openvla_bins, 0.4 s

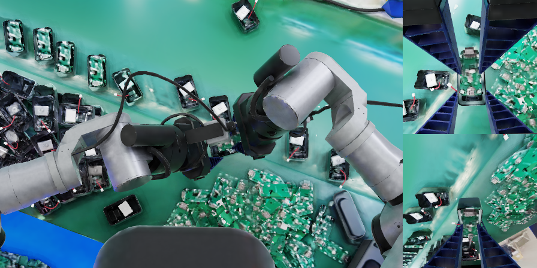R 66 13 1049, -25 27 93, 24 95 -20, 25. L 32 29 1083, 62 0 78, 25 95 -20, 42. Camera 1142, 0 -21 -98

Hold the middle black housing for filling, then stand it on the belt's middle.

120 132 137 131 125 129 54 128 128 128 128 128 128 0
